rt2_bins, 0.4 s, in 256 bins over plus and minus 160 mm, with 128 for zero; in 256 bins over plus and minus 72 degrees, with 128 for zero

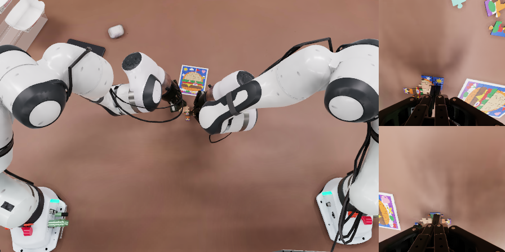R 335 -14 20, 8 42 -90, -100 1 -9, 0. L 376 21 18, -1 -42 -91, 100 3 -2, 0. Camera -187 17 1302, 34 -1 -94, -3 -100 0

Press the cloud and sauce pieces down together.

0 128 128 128 128 128 128 255 128 128 128 128 128 128 254
